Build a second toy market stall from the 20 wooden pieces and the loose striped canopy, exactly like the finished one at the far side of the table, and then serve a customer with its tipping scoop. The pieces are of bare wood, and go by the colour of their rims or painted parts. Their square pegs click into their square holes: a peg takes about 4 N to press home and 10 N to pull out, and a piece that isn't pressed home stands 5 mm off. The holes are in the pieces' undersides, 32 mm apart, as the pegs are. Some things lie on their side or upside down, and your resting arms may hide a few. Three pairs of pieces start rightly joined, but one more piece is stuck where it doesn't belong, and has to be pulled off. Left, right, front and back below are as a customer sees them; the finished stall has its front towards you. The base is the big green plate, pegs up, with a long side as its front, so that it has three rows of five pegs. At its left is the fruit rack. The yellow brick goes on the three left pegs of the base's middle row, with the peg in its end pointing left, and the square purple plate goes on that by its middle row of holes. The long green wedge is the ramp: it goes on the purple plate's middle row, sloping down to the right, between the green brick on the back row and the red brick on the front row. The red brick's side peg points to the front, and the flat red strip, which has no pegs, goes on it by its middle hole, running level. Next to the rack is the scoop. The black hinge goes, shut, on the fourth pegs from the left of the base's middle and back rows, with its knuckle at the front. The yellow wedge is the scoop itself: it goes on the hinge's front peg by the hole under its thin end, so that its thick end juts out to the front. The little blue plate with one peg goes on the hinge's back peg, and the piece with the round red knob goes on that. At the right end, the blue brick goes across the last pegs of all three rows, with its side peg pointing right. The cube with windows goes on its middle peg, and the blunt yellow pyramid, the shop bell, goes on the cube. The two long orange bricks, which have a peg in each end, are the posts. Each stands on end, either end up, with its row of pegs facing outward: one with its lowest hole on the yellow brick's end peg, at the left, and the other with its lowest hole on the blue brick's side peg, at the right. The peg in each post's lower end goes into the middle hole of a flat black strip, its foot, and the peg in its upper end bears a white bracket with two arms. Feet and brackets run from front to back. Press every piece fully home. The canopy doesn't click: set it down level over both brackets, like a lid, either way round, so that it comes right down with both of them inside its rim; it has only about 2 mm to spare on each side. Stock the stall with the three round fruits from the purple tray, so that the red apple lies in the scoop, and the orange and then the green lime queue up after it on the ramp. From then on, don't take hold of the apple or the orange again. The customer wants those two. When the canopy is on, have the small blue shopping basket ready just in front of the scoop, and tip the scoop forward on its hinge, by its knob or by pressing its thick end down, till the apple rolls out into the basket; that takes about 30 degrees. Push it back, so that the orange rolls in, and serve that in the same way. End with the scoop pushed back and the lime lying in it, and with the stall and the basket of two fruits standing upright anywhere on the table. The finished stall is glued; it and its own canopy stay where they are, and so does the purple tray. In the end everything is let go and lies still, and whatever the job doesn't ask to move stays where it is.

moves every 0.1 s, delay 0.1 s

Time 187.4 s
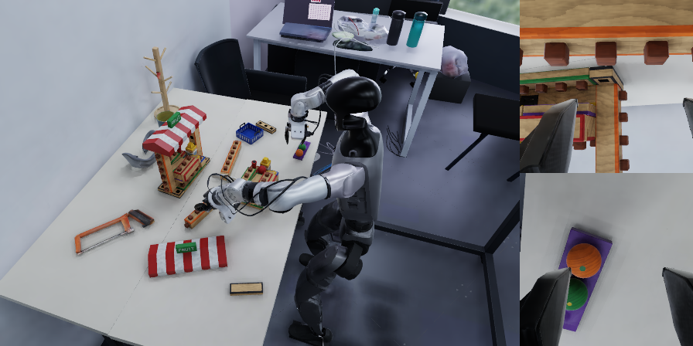C544 R534725521498600494400499505049e576661532 L450725446442570541442500419057e512671407

R513519510505498498500
R507510504
R504504500
R504504500
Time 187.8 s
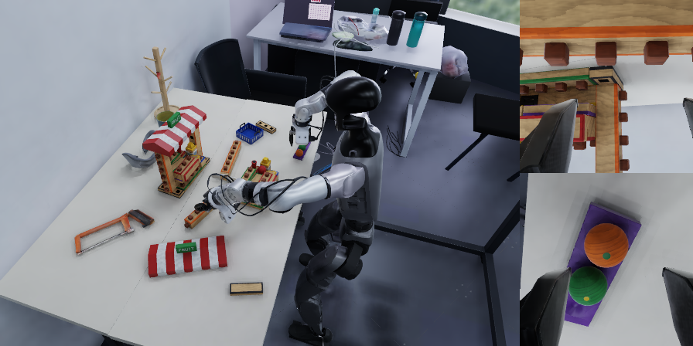C544 R538730525499600501400499503049e578662533 L450725446442570541442500419057e512671407

R504503499
R504503499
R503502499
R502502499
